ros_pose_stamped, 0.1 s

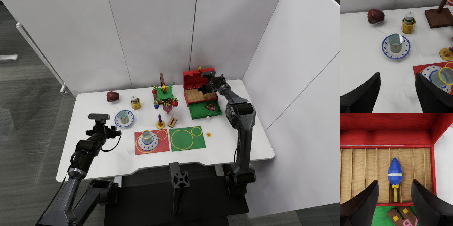R 545 -255 102, 50 5 -87, 11 -99 1, 45. L 246 276 231, 71 -7 -70, -10 -100 0, 48. Camera -181 10 975, 55 -2 -84, -7 -100 -1
right_pose: {position: {x: 0.5447, y: -0.2553, z: 0.1020}, orientation: {x: -0.964, y: -0.056, z: -0.258, w: 0.011}}
right_gripper: {position: 0.0455}
left_pose: {position: {x: 0.2462, y: 0.2755, z: 0.2311}, orientation: {x: 0.922, y: -0.046, z: 0.385, w: 0.018}}
left_gripper: {position: 0.0481}

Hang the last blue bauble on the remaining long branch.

right_pose: {position: {x: 0.5471, y: -0.2555, z: 0.0984}, orientation: {x: -0.965, y: -0.054, z: -0.258, w: 0.011}}
right_gripper: {position: 0.0447}
left_pose: {position: {x: 0.2465, y: 0.2755, z: 0.2314}, orientation: {x: 0.921, y: -0.046, z: 0.385, w: 0.018}}
left_gripper: {position: 0.0483}
